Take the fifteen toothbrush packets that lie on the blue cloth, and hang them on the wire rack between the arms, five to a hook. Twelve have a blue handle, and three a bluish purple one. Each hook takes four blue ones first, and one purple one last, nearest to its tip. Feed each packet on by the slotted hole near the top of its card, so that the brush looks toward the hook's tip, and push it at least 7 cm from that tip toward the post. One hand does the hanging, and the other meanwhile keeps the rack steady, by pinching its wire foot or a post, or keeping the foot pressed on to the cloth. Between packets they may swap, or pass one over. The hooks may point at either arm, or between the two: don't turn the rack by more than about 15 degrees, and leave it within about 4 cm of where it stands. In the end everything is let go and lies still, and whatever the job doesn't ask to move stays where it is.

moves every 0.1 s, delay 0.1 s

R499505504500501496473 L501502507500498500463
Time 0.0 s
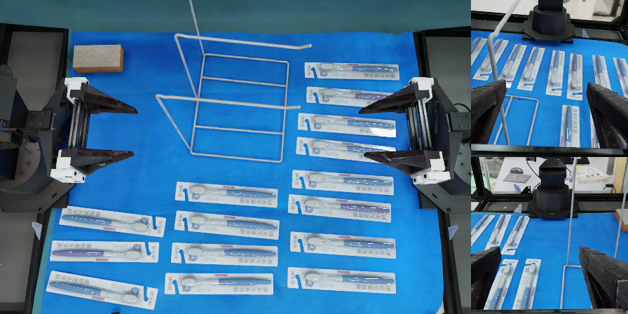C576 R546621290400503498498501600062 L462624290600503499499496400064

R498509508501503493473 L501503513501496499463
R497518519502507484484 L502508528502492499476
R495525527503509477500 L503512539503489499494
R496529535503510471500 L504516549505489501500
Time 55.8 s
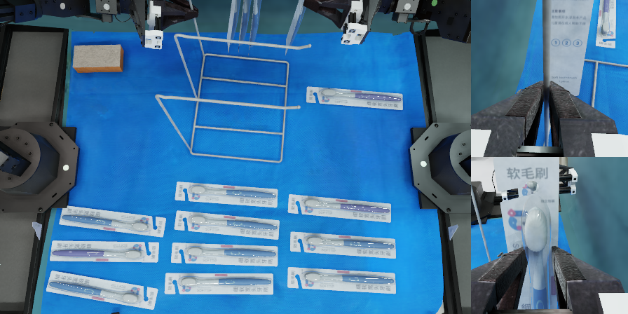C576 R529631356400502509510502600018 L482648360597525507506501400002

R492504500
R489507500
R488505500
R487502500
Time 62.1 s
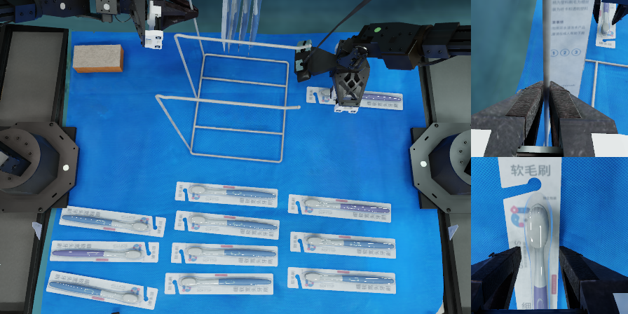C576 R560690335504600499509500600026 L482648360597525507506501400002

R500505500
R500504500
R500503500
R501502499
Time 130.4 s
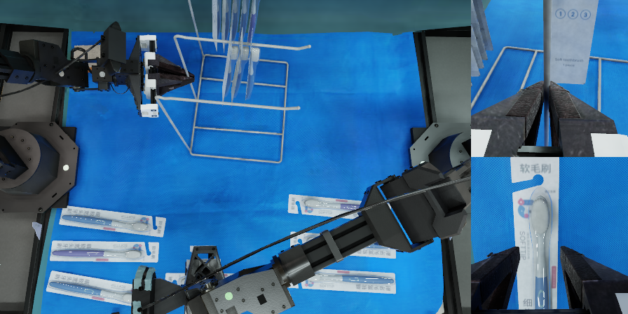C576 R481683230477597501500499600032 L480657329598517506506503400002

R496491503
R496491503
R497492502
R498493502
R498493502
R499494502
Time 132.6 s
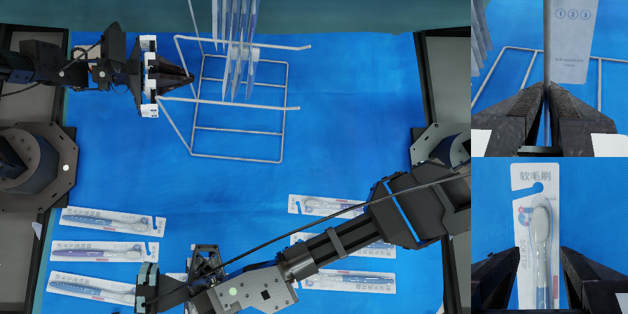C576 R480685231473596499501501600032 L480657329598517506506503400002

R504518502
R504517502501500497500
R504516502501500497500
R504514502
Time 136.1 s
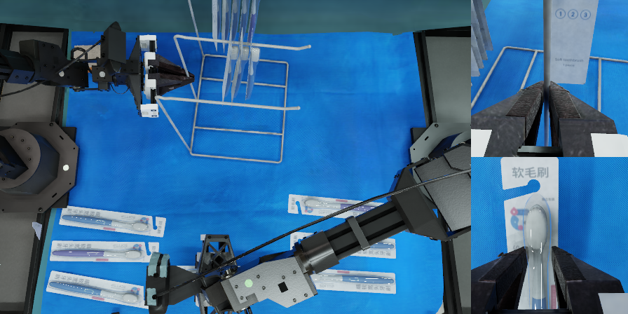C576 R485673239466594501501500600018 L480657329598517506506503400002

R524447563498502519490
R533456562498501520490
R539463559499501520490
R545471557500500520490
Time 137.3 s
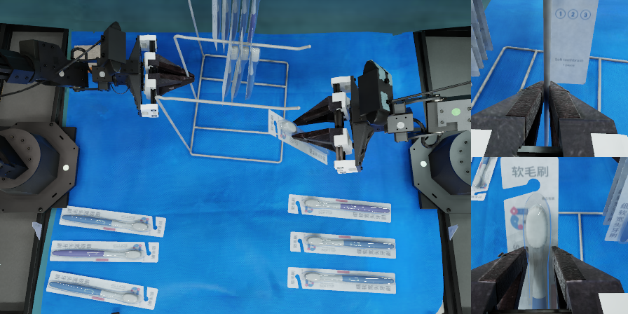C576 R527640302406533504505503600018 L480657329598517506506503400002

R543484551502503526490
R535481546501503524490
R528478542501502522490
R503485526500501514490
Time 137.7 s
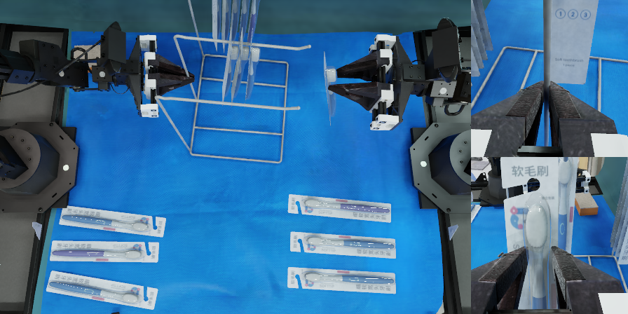C576 R540630319400500508508500600018 L480657329598517506506503400002

R481493514498501507490
R474497504498500502490
R478499503
R488502505
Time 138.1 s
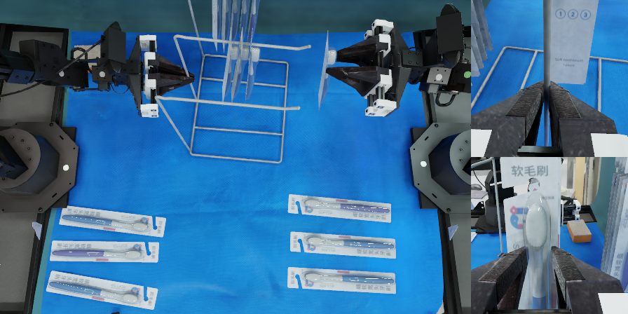C576 R535628321400494508508501600018 L480657329598517506506503400002

R494503506
R496502505
R496502504
R496502504
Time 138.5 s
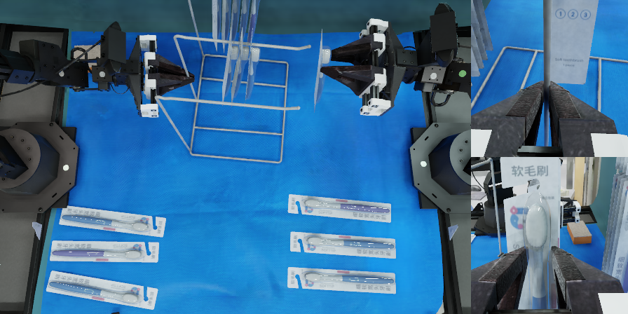C576 R534628322401494509508501600018 L480657329598517506506503400002

R497503504
R498502503
hold
hold
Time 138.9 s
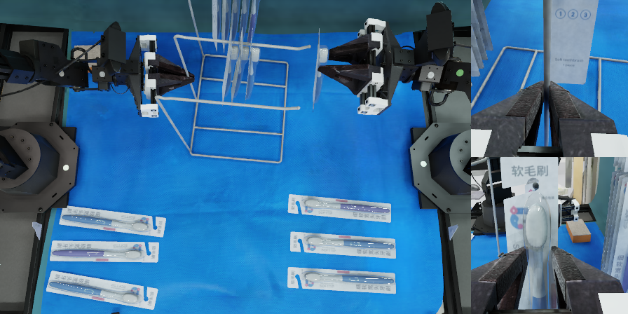C576 R533628323401495509509502600018 L480657329598517506506503400002

hold
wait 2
R497502500
R494504501
R492504500
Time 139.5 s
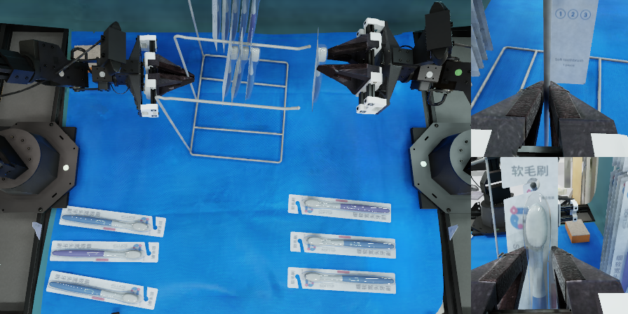C576 R532629323401495509509502600018 L480657329598517506506503400002

R491502500
R492502500
R494502500
R496501500
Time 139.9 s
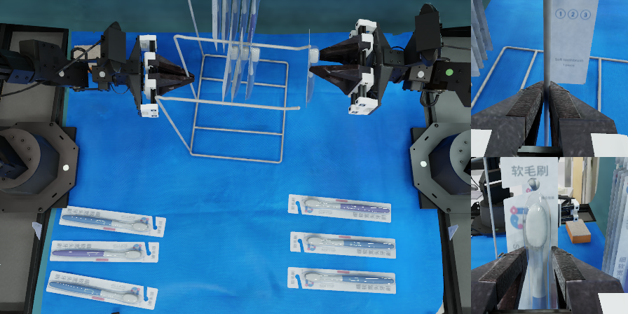C576 R530630323401495509509502600018 L480657329598517506506503400002

hold
hold
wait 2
R500502499
R499503500
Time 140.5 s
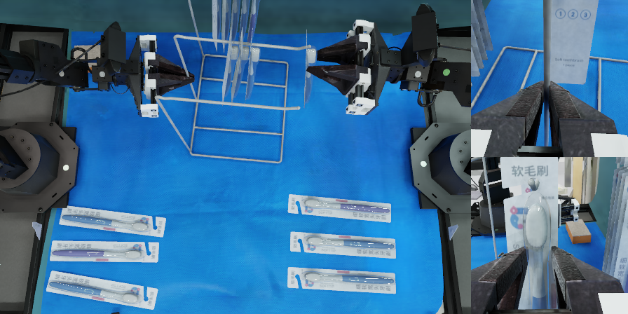C576 R529630323401495509509502600018 L480657329598517506506503400002

R497505499
R496505500
R495505500
R494506501
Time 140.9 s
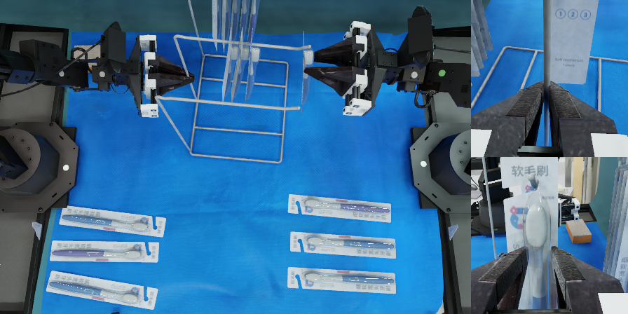C576 R528632323401494509509502600018 L480657329598517506506503400002

R492504501
R489502500
R483501501
R478501502
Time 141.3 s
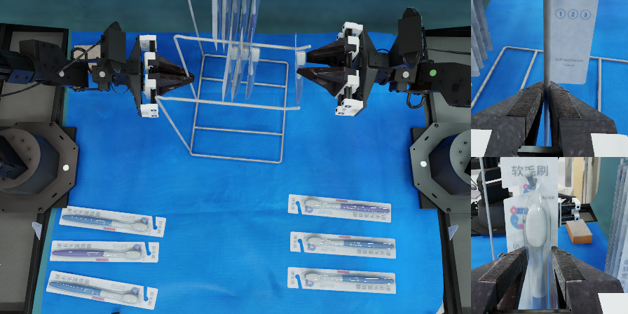C576 R524632324401495509509502600018 L480657329598517506506503400002

R474501503
R472500503
R472500503
R474500503
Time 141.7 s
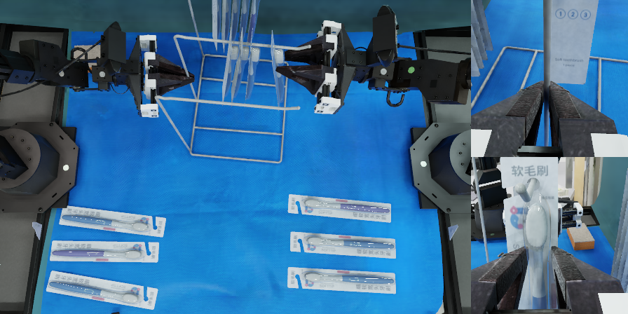C576 R514633325401495509509502600018 L480657329598517506506503400002

R480500502
R485500501
R492500501
R497500500
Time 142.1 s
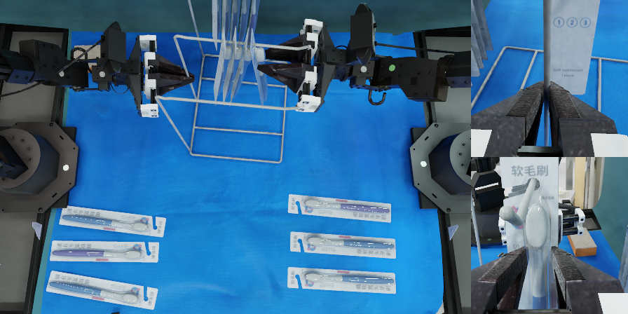C576 R508633325401495509509502600018 L480657329598517506506503400002

hold
hold
hold
hold
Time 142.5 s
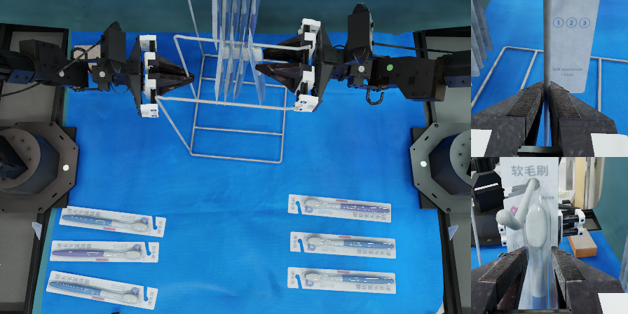C576 R508633325401495509509502600018 L480657329598517506506503400002

hold
hold
R501500500500500500516
R501500500500500500516
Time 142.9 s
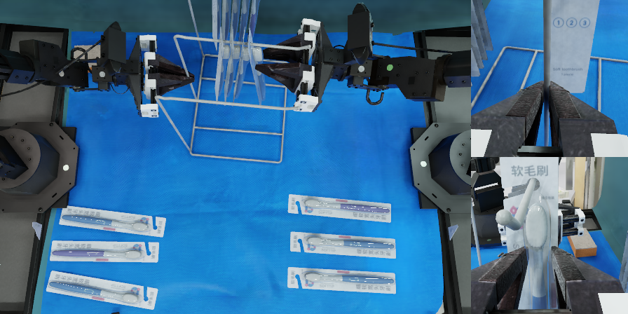C576 R508633325401495509509502600020 L480657329598517506506503400002

R509500499500500500512
R517501499
R537507498500500499500
R554513499499501497500
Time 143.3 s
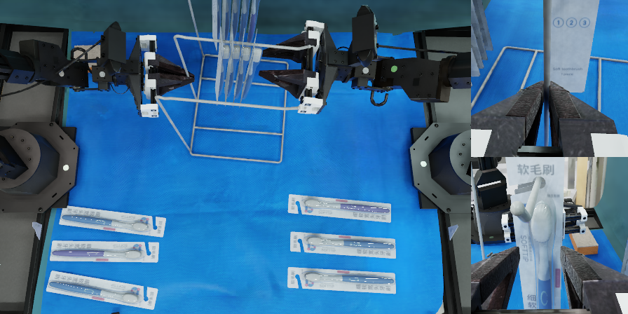C576 R513634324400496508508500600032 L480657329598517506506503400002

R540531496497504485500
R520547491495506474500
R499555483493506466500
R489552479492506465500
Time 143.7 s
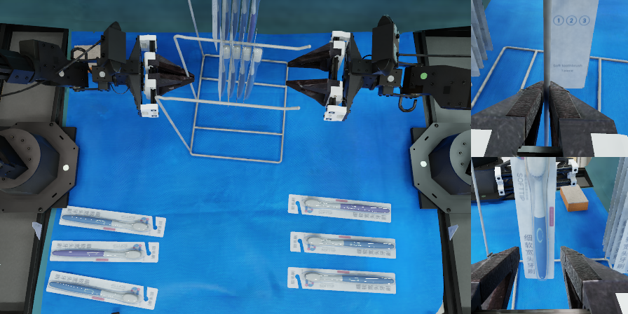C576 R522647322403522514514501599032 L480657329598517506506503400002

R489544477492506465500
R492537475492506465500
R501534469492505464500
R508531462493504464500
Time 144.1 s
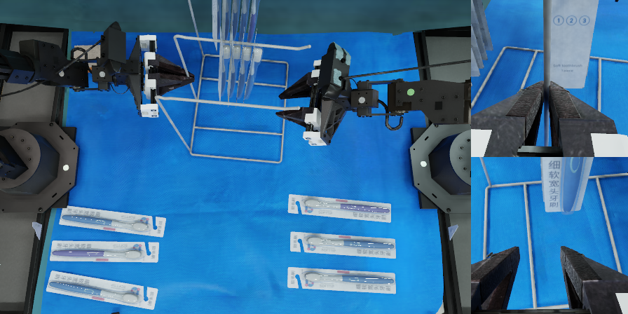C576 R520662313423562516521500598032 L480657329598517506506503400002

R517525451492501463500
R523521445492498463500
R529514440492496463500
R534510437493495463500
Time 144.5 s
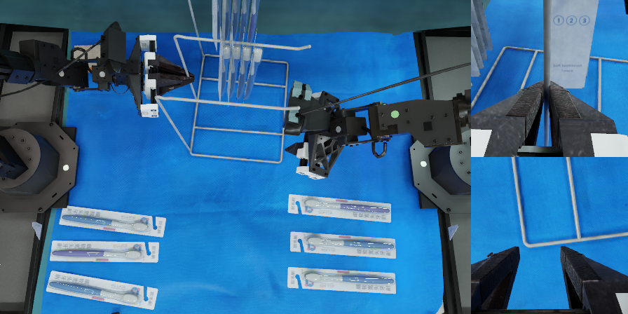C576 R528669294459591509520500598032 L480657329598517506506503400002

R537508438494493465500
R539508440495492467500
R529520459497495477500
R517531476498497487500
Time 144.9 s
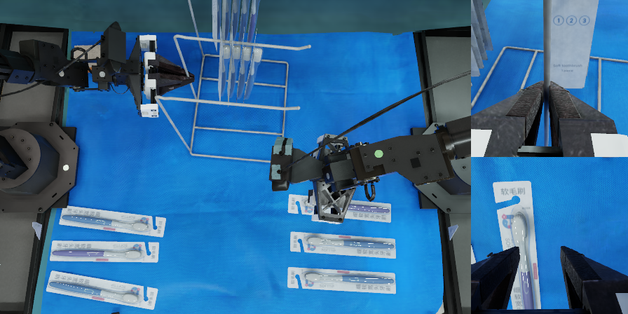C576 R542673274497600501510499599032 L480657329598517506506503400002

R507529492499500494500
R504524499
R504515501
R504509502
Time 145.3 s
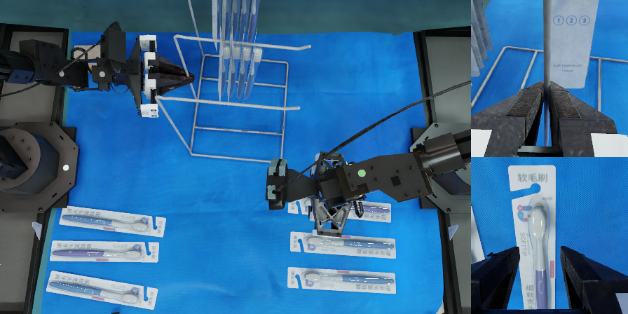C576 R542680271501600500510500600032 L480657329598517506506503400002

R504505502
R505505502
R504504502
R503503502
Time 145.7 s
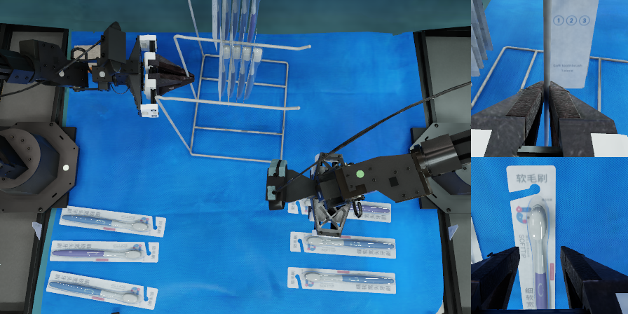C576 R543681272502600500510500600032 L480657329598517506506503400002

R501501501
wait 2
R507508499
R513515496501499500500
R511519496
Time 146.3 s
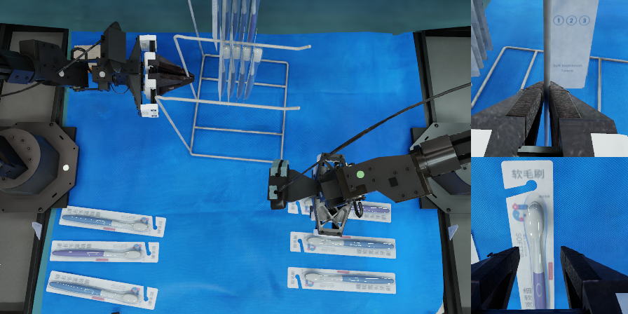C576 R545684272502600500511499599032 L480657329598517506506503400002

R506520496
R503515498
R501511499
R501507499500500500493
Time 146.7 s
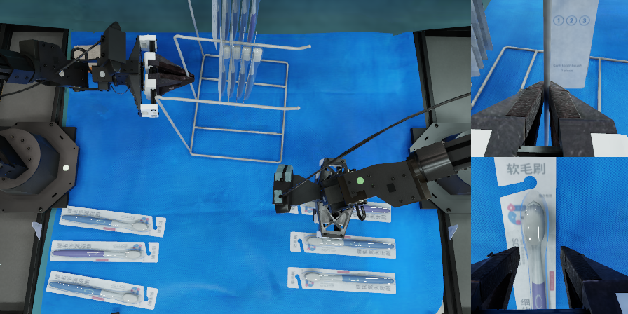C576 R547690271502600501510499599032 L480657329598517506506503400002

R500504499500500500493
R500504499500500500494
R500505499
R500504499
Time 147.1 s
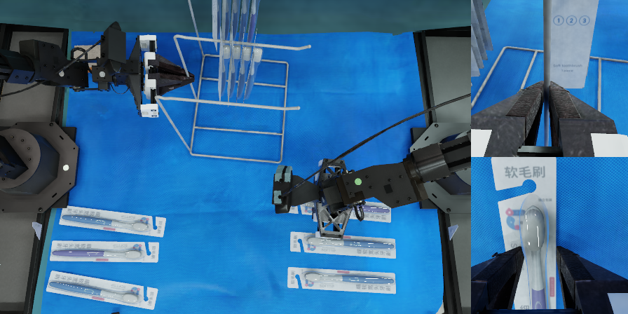C576 R547691271502600501510499599025 L480657329598517506506503400002

R500503499
R501502499
hold
R501501499500499500482
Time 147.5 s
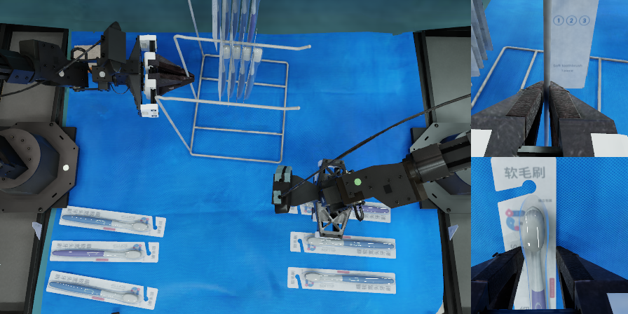C576 R546691271501600501510499599025 L480657329598517506506503400002

R501501499500499500482
R501501500500500499490
R501501500500500499490
R501501500501500499490
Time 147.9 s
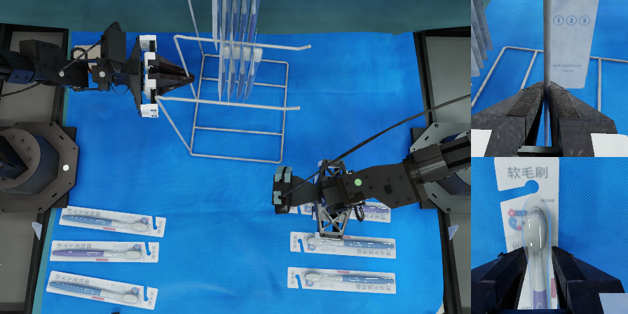C576 R546691271501600501510499599018 L480657329598517506506503400002

hold
hold
hold
hold
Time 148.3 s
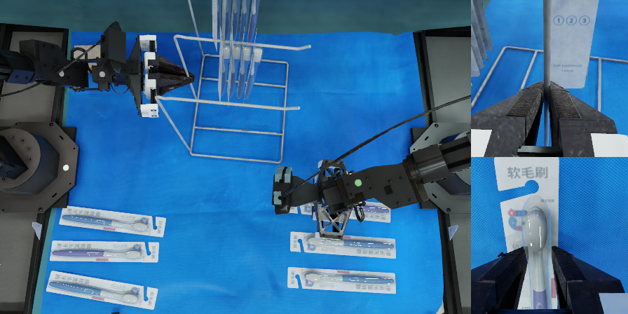C576 R546691271501600501510499599018 L480657329598517506506503400002

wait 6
R500493500
R500484500
R495463506501500506490
R487442512501500515490
R481434526503501527490
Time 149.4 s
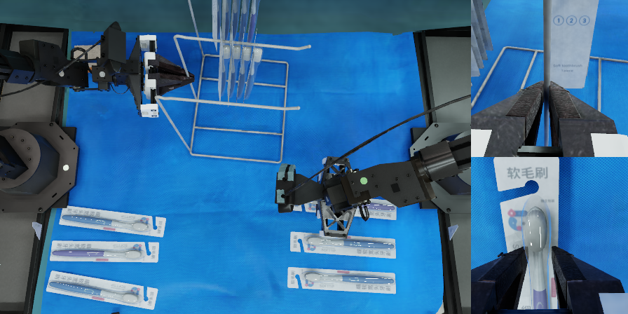C576 R547682273498600503509498600018 L480657329598517506506503400002

R479435538505503535490
R482442544506503539490
R484448544506502539490
R486452543506501540490
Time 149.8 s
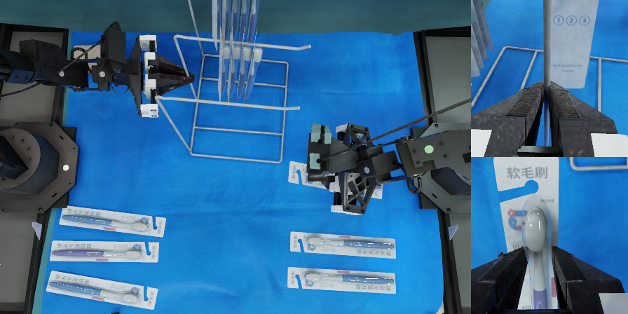C576 R540663286456589509513497599018 L480657329598517506506503400002

R489455544506502540490
R494461543506501540490
R499465542506499539490
R503469539505497535490
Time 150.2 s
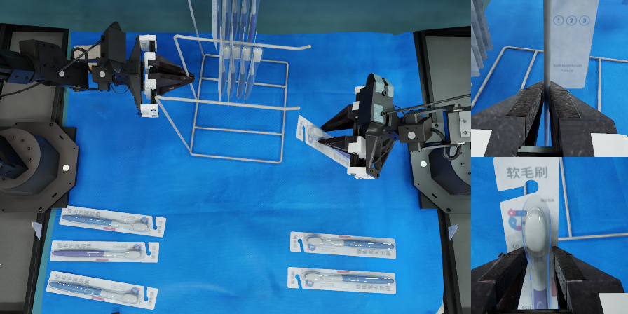C576 R537650301420558515517498599018 L480657329598517506506503400002

R505470537504497532490
R507471534504496529490
R507469534503495527490
R504467532502495525490
